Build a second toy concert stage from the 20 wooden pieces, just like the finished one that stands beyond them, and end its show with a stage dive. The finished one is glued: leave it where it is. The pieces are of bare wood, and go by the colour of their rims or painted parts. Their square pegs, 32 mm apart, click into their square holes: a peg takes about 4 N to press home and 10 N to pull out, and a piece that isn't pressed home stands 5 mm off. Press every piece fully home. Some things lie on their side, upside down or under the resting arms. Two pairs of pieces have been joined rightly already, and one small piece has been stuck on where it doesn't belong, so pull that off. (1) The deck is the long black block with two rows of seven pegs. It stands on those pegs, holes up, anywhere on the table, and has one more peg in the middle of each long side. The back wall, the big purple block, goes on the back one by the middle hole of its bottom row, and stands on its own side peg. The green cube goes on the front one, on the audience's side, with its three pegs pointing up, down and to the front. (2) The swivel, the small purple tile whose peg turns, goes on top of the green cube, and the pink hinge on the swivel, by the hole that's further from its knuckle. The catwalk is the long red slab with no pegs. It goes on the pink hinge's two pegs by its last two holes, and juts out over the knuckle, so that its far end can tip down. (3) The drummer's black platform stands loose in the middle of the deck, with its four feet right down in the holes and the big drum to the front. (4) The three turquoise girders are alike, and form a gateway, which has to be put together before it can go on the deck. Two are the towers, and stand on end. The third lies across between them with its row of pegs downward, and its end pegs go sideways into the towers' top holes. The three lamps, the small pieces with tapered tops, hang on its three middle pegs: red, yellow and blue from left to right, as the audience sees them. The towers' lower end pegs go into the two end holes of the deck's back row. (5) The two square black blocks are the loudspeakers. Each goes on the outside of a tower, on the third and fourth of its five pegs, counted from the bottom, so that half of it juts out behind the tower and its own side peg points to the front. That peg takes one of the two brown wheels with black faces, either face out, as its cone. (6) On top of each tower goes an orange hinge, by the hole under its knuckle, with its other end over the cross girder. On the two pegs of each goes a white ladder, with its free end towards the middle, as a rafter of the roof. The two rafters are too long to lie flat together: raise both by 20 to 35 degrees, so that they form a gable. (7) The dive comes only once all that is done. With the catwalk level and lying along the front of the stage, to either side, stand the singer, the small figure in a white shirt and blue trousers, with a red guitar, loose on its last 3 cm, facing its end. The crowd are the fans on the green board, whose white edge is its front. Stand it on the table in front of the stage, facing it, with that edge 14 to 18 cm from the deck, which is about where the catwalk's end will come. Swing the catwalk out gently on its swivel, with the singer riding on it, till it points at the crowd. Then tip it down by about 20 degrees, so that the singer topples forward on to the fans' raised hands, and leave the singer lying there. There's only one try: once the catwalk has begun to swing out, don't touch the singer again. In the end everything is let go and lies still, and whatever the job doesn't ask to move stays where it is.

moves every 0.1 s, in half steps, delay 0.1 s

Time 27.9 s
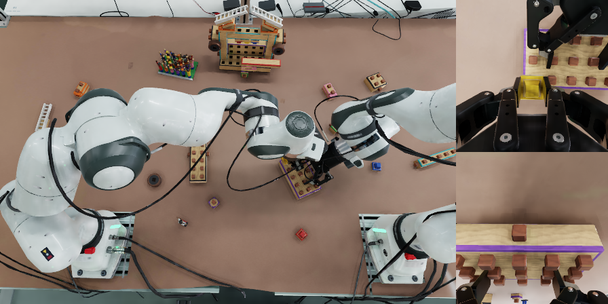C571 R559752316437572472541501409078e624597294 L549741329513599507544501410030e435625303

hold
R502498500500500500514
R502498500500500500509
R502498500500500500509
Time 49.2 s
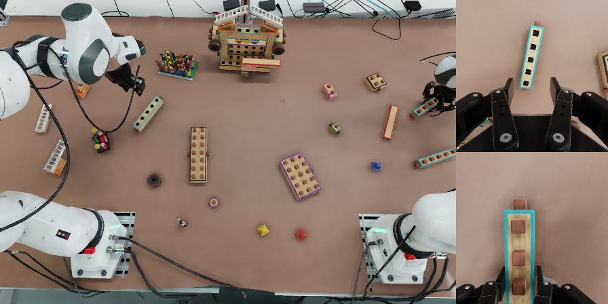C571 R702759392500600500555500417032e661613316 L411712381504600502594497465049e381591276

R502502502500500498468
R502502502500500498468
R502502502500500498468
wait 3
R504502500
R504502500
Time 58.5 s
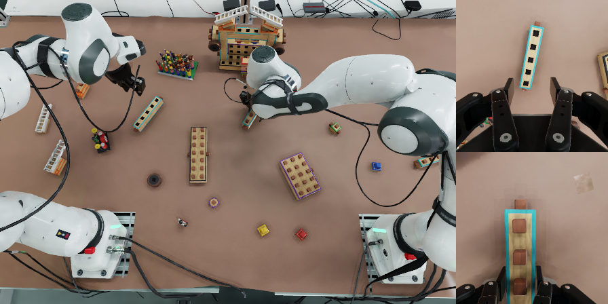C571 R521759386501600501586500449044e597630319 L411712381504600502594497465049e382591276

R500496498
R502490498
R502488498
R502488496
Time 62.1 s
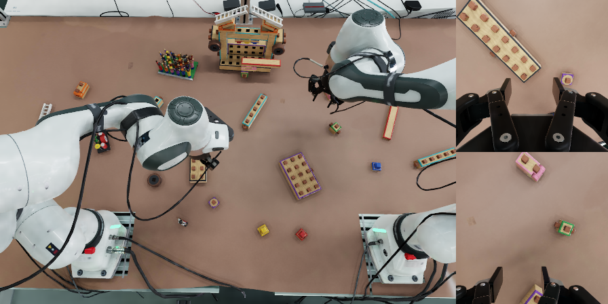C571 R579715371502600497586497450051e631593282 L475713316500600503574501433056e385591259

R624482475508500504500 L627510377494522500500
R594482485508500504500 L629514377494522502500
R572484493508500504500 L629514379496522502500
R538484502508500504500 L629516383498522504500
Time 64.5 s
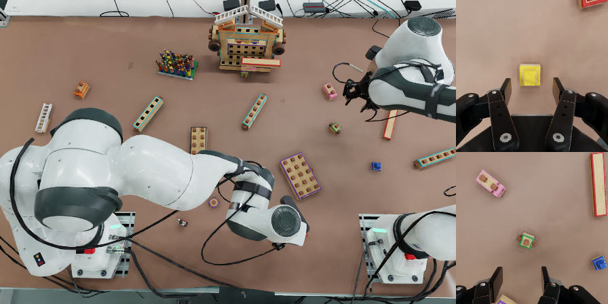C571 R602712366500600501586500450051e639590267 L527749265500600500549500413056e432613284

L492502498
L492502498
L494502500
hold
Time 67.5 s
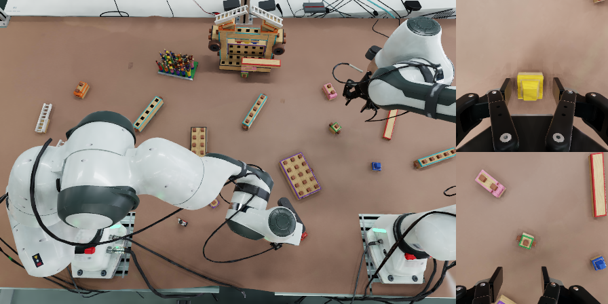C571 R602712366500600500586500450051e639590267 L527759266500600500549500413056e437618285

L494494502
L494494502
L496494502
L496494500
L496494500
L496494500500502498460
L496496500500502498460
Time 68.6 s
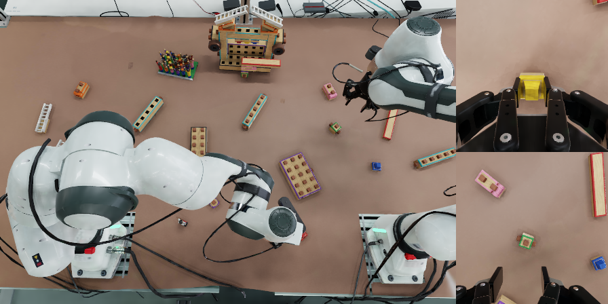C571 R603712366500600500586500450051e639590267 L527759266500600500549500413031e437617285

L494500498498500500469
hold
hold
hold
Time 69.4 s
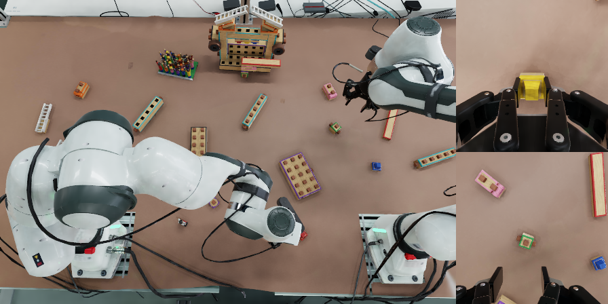C571 R603712366500600500586500450051e639590267 L526759266500600500549500413031e436617285

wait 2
L502472500
L500442504
L498400526500498500490
L492370548502494500490
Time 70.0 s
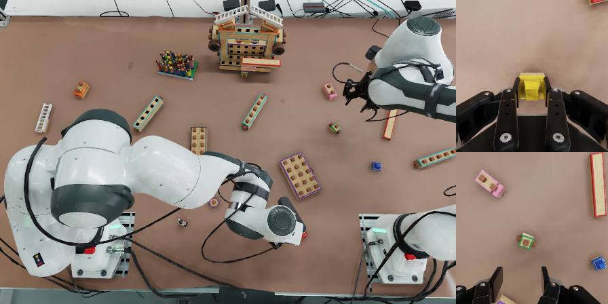C571 R603712366500600500586500450051e639590267 L527753266501600499549498413031e433614286

L483382596504488500490
L477406634504484500490
L473450660502482500490
L475482668500480500490
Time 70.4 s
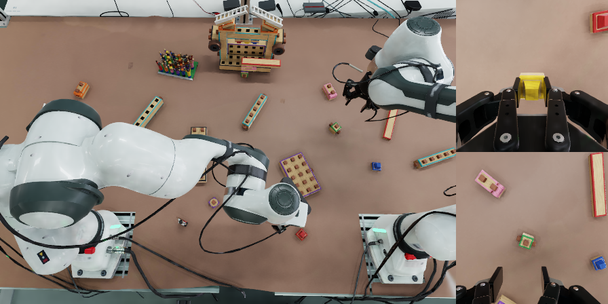C571 R603712366500600500586500450051e639590267 L526737284504600502555499416031e424607287

L479502666498478498490
L487510662496476498490
L495508660496476494490
L503506660496476494490
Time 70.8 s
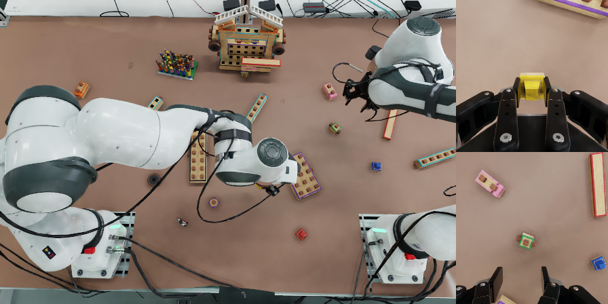C571 R603712366500600500586500450051e639590267 L521736311504600503564499424031e419606292

L511504662496476494490
L517506664496476494490
L521510666494476492490
L521514668494476494490
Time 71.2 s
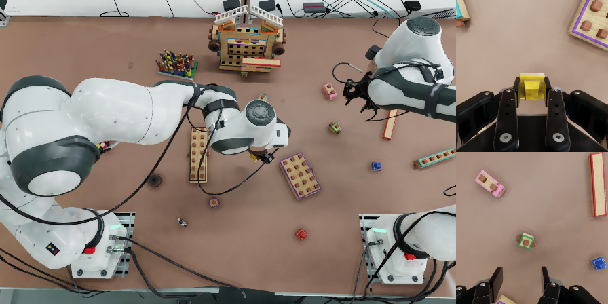C571 R603712366500600500586500450051e639590267 L519735333507600504573498431031e417608298

L521518670494478494490
L519518672494478494490
L519518668492480496490
L517518668492482496490
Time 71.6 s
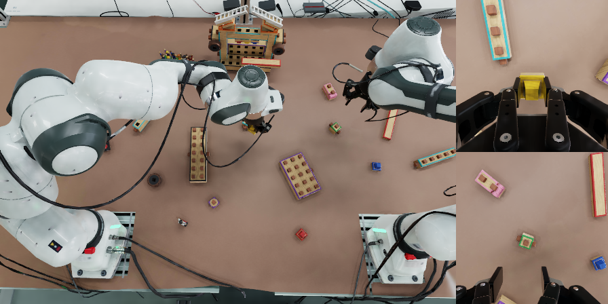C571 R603712366500600500586500450051e639590267 L517735362511599505581494442031e418614308

L519528648494486498490
L521540630494488498490
L523558582494492500490
L526570546494496500490
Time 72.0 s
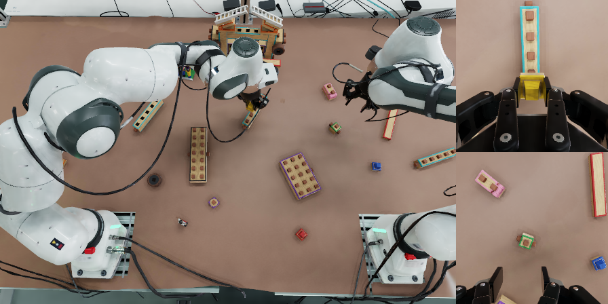C571 R603712366500600500586500450051e639590267 L516737381512599505585492447031e419621315

L524558520494498500490
L520538510
L520520510
L518510510
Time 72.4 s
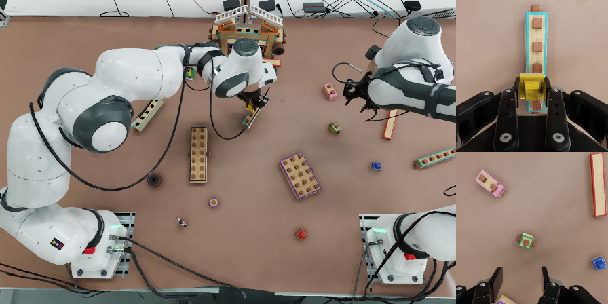C571 R603712366500600500586500450051e639590267 L517744384512599503586491449031e421627319

L518508510
L518510508
L514512506
L510512504
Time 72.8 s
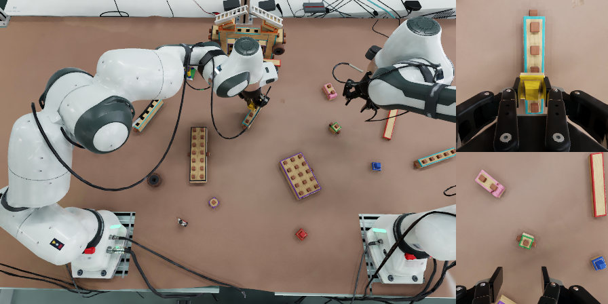C571 R603712366500600500586500450051e639590267 L519743385513599503585490449031e421628319

L504508504
L500504502
L496498502
L496496500
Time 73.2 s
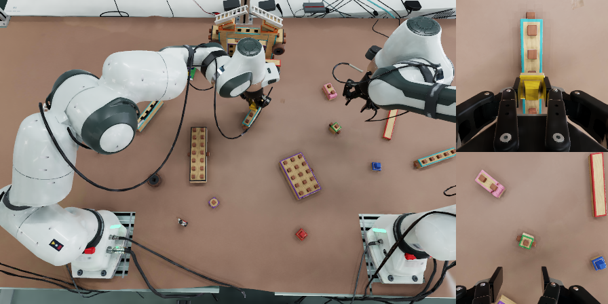C571 R603712366500600500586500450051e639590267 L520745385513599503585490449031e423630320

L496496498
L496496498
L496496498
L496496498
L496496498
L496496498
L496496498
L496502496
L496508496
L496514496
L496520496
L496522496
L498524496
L500522498
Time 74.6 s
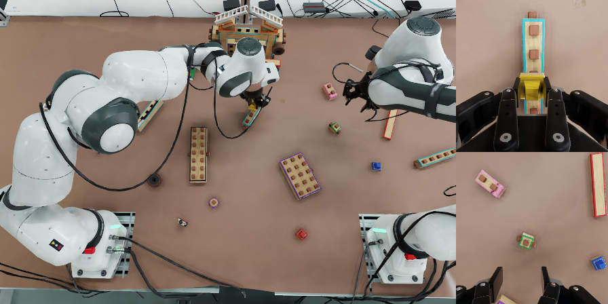C571 R603712366500600500586500450051e639590267 L519746386512599502585491449031e423630320

L500520498
L502518498
L502516498
L502514500
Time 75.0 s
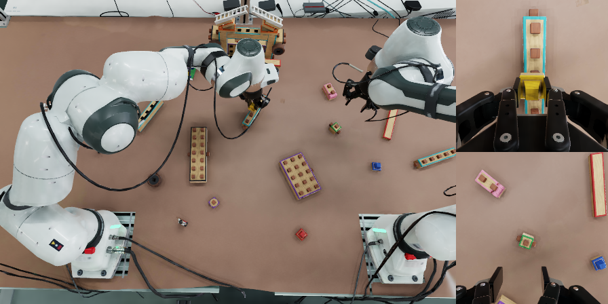C571 R603712366500600500586500450051e639590267 L519747385512599502586491449031e423630320

L504514500
L504512500
L504510500
L502506500
hold
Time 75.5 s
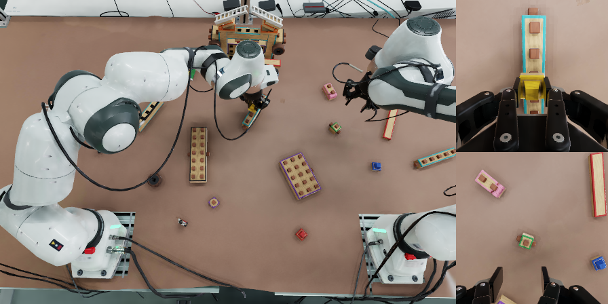C571 R603712366500600500586500450051e639590267 L519748385512599502585490449031e423631320

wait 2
L500502500
L500504500
L502504502
L506504502
L508504502
L510504504
L512506504
L516506504
L518506506
L520506506
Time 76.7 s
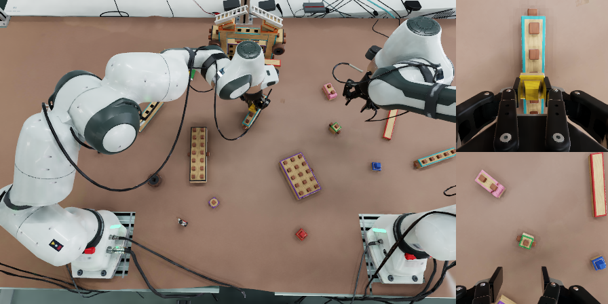C571 R603712366500600500586500450051e639590267 L520748385512599503585491449031e424631320

L522506506
L524506508
L522506508
L518506510
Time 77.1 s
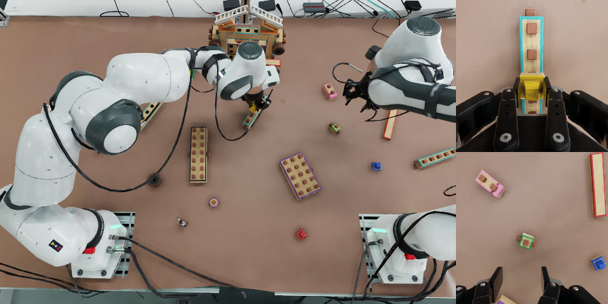C571 R603712366500600500586500450051e639590267 L521748385513599503585491448031e424631320

L516506510
L514506510
L514506510
L512506508
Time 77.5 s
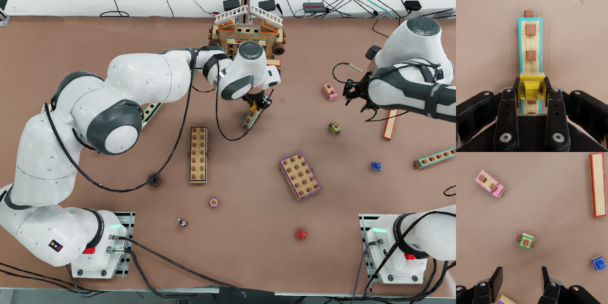C571 R603712366500600500586500450051e639590267 L522748385513599503585491448031e425632320

L508506506
L506506504
L502506500
hold
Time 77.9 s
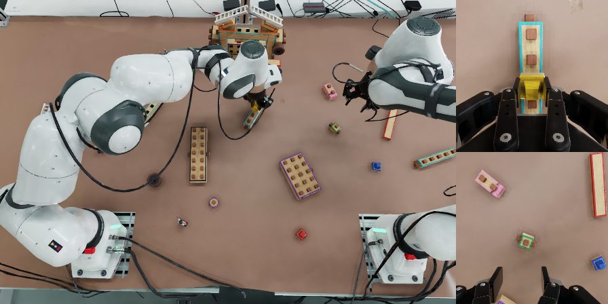C571 R603712366500600500586500450051e639590267 L523749386513599503585490449031e425634321

hold
hold
L500498498500500508490
L500500498498500514490
L498502498496500520490
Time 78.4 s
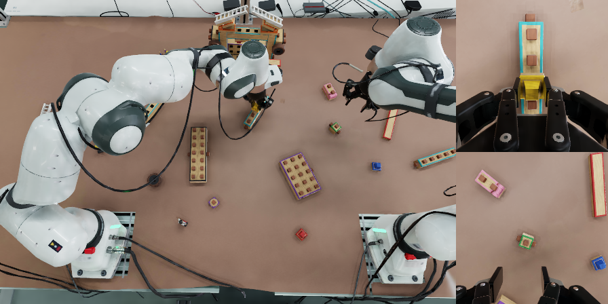C571 R603712366500600500586500450051e639590267 L523749386512599502585491448031e426635321

L498502500496498522490
L496506500496498518490
L494510498498498514490
L490516496498498508490
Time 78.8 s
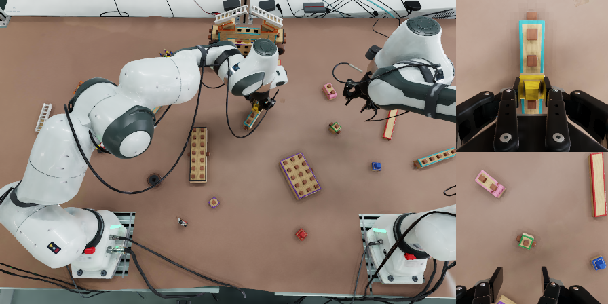C571 R603712366500600500586500450051e639590267 L523750386503600500585498448031e430639320

L486518494500498506490
L484518492
L482522492
L482522492
L482522492
L486516494
L490510498
L494504502
L496500504
L496500504
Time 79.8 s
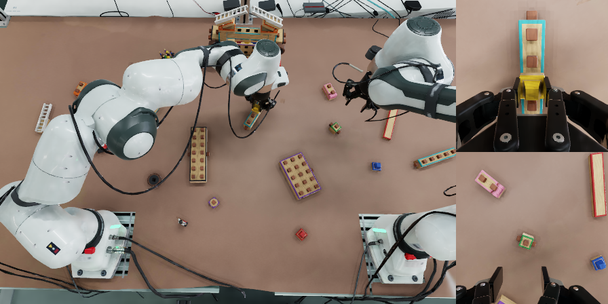C571 R603712366500600500586500450051e639590267 L523751385501600499585499448031e431641320

L496500504
L496500504
L496500504
L496500504
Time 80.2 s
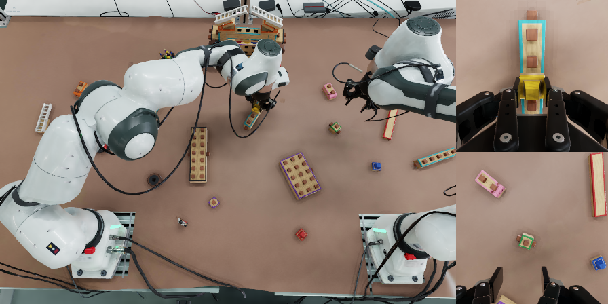C571 R603712366500600500586500450051e639590267 L523751385500600499585499448031e431642320

L496500504
L496500504
L496500504
L496500504
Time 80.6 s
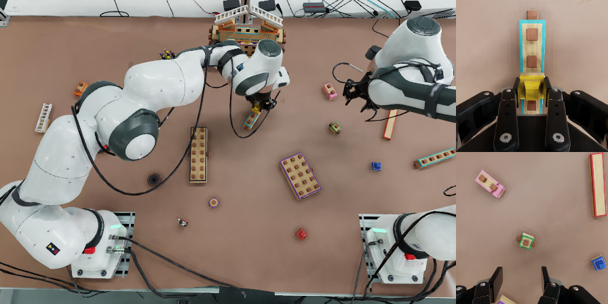C571 R603712367500600500586500450051e639590267 L523751386500600500586500449031e431642320

L496500504
L496500504
L496500504
L496500504
L496500502
L498498500500500498519
L498496498500500498519
L498496498500500498519
L500496496500500498512
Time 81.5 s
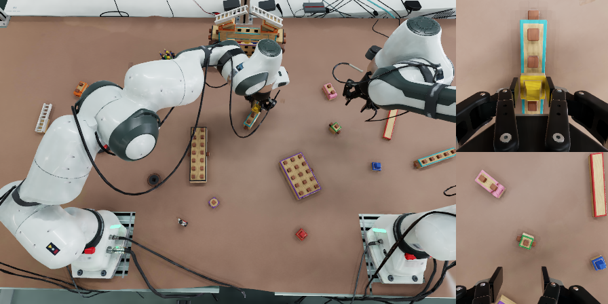C571 R603712367500600500586500450051e639590267 L522752386499600500586501449049e431642320

L506490492
L510486490
L510484490
L508486488
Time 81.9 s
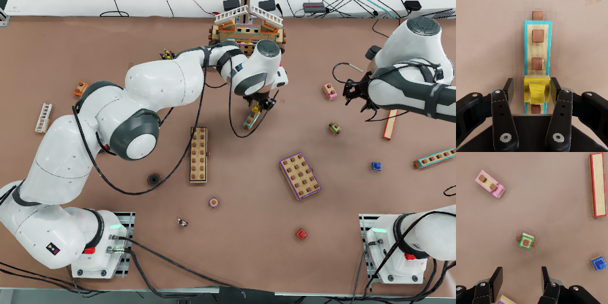C571 R603712367500600500586500450051e639590267 L522752387499600500586500449050e431642320

L502488490
L498490494
L494494494
L492498494
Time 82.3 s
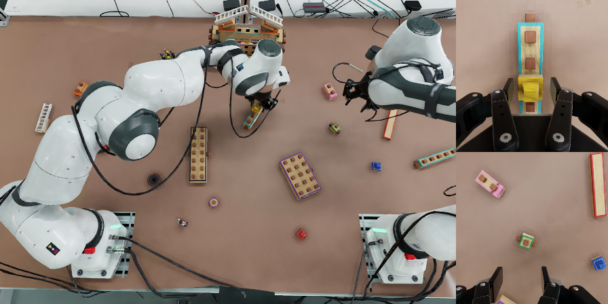C571 R603712367500600500586500450051e639590267 L524750386501600500586500449050e431642320

L492502494
L494502496
hold
hold
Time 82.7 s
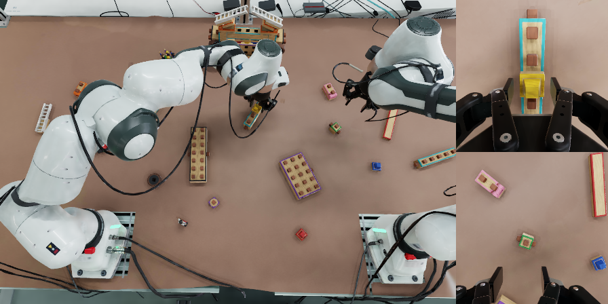C571 R603712367500600500586500450051e639590267 L523750385500600500586500449050e431641320

hold
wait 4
L502472500500500500506
L502444498500500500506
L510424464500502500505
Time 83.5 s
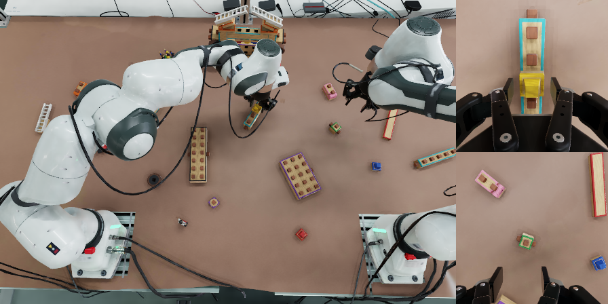C571 R603712367500600500586500450051e639590267 L524748386501600500586499449056e430639319

L517414428
L525436380498506504500
L529462350498508506500
L531486332498510506500
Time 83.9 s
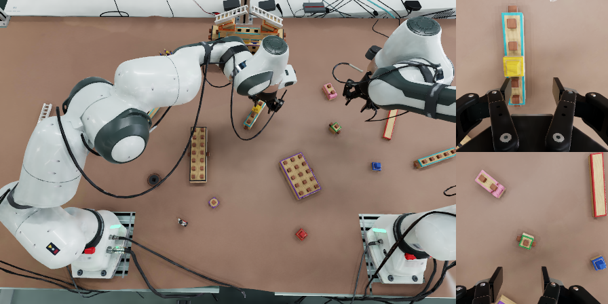C571 R603712366500600500586500450051e639590267 L528738376502600500585498447056e430632316

L533498332500510504500
L535502340502512502500
L533502346502512502500
L535500352502512502500
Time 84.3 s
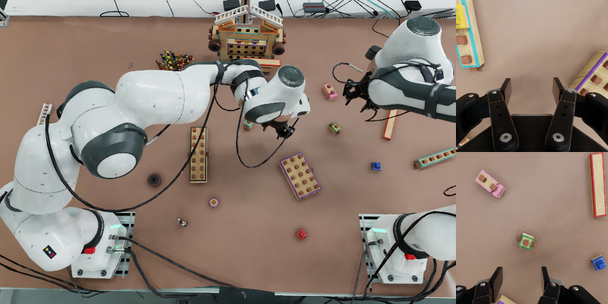C571 R603712366500600500586500450051e639590267 L535737349501600499582499443056e432625307

L537498354504512502500
L539496356504512500500
L541496356506512500500
L543496358506514500500
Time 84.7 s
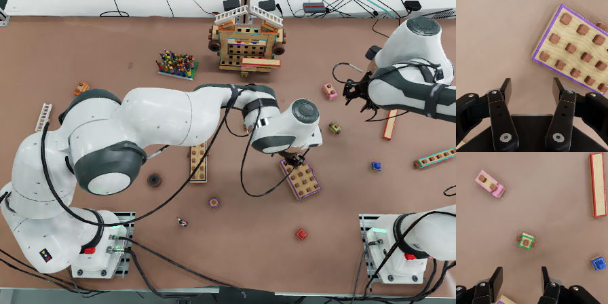C571 R603712366500600500586500450051e639590267 L542737323500600498578498438056e434622299

L545496358506514500500
L547498358504512500500
L549498358504512500500
L551500360504512500500
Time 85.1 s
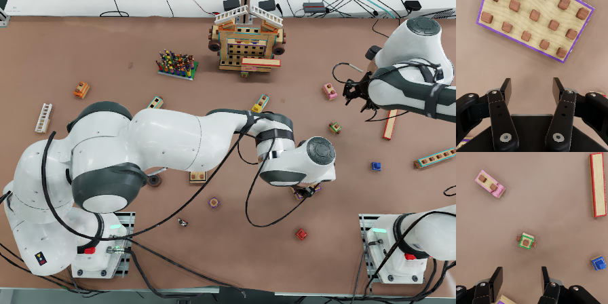C571 R603712366500600500586500450051e639590267 L548737295500600498573498432056e438621290

L555502360504512500500
L559508364504510500500
L565514369504508502500
L559540398504506502500
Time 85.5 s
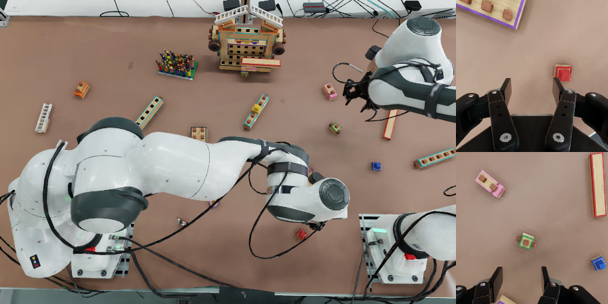C571 R603712366500600500586500450051e639590267 L553736271501600499569498428056e442623283

L555564426502506502500
L542578466
L536582494
L534558512
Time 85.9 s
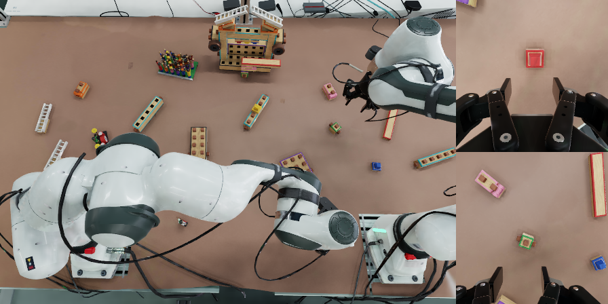C571 R603712366500600500586500450051e639590267 L556743260500600498567499426056e447628279

L532534516
L530514512
L528504510
L526502510
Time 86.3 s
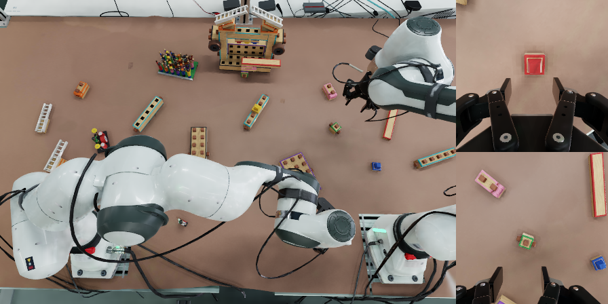C571 R603712366500600500586500450051e639590267 L557748261500600498568498426056e449632279

L524504508
L522506506
L518506504
L510506504
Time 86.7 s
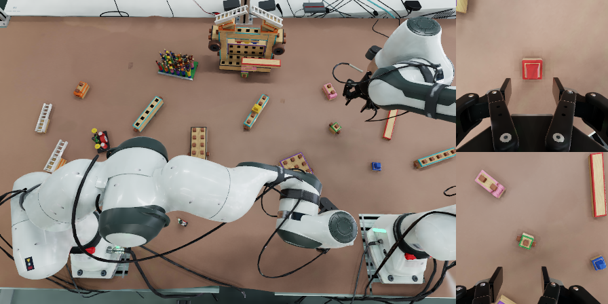C571 R603712366500600500586500450051e639590267 L559748261501600499567499426056e450633279

L504502504
hold
L498496502
L496494500
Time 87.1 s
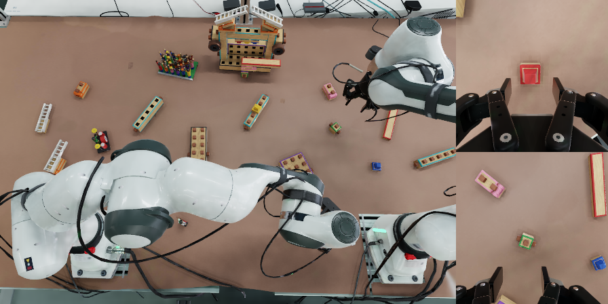C571 R603712366500600500586500450051e639590267 L561749262500600500567499426056e451635278

L496496500
L496496500
L496496500
L496496500
L496496500
L496496500
L496514500
L496532500
L496546500
L496560498
L500560498
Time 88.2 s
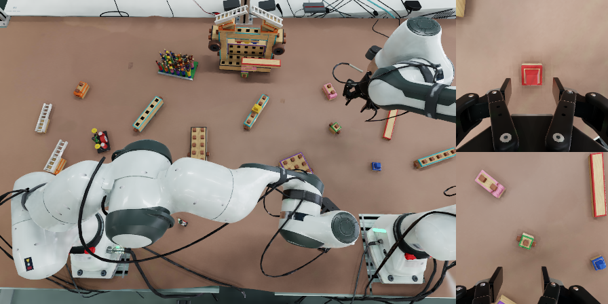C571 R603712366500600500586500450051e639590267 L560751262499600500567500426055e451636278

L504552496
L506536496
L508522498
L510512498
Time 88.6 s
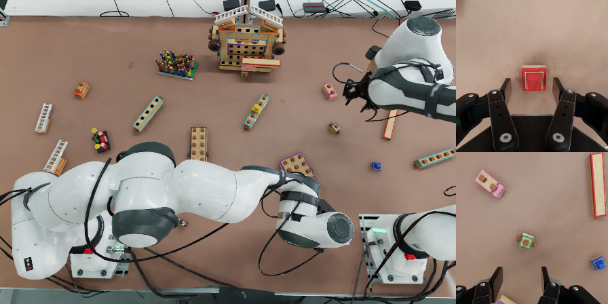C571 R603712366500600500586500450051e639590267 L559757262498600500567501426055e452638278

L510510500
L510510500
L508510500
L504510498
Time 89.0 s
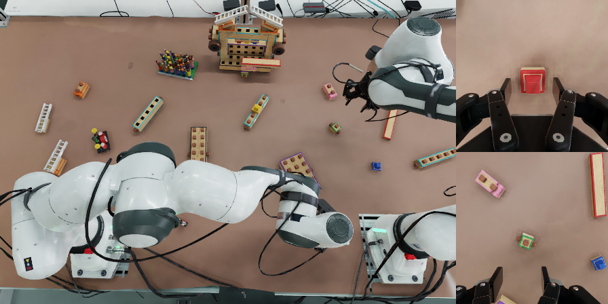C571 R603712366500600500586500450051e639590267 L560758262500600500567500426055e453639278

L502506498
hold
hold
hold
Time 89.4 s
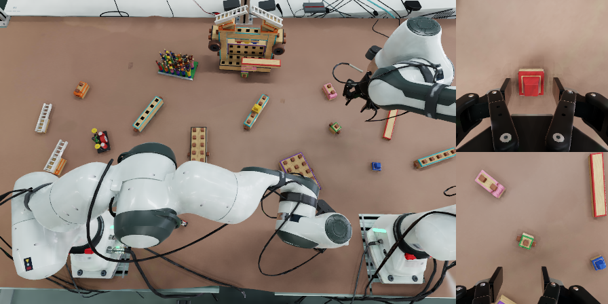C571 R603712366500600500586500450051e639590267 L560759262500600500567500426055e453639278

hold
L500498502500500500460
L500498502500500500460
L500498502500500500460
L500498500500500500462
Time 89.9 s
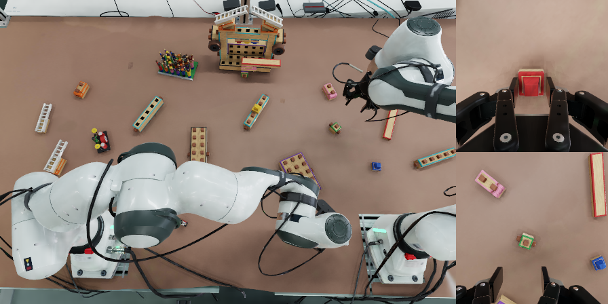C571 R603712366500600500586500450051e639590267 L560759262500600500567500426035e453639278

L500498500500500500469
L500498500500500500469
L500498500500500500469
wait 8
L500468502
L498438504
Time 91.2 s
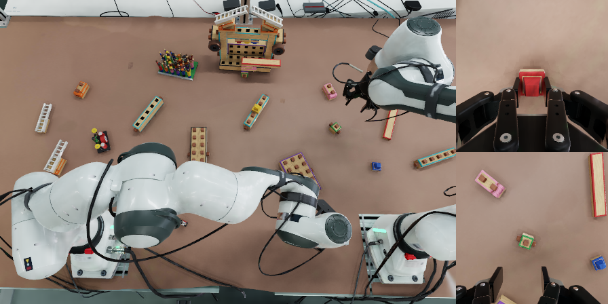C571 R603712366500600500586500450051e639590267 L560759262500600500567499426031e453639278

L488398526500498500490
L474370546500496502490
L449384590498492502490
L425414621496492502490
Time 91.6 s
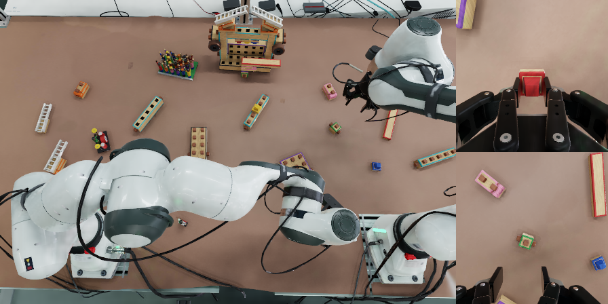C571 R603712366500600500586500450051e639590267 L562742269503600503569500428031e448632280

L407458643494490502490
L399488647492492502490
L403504645490492498490
L407508639490492498490
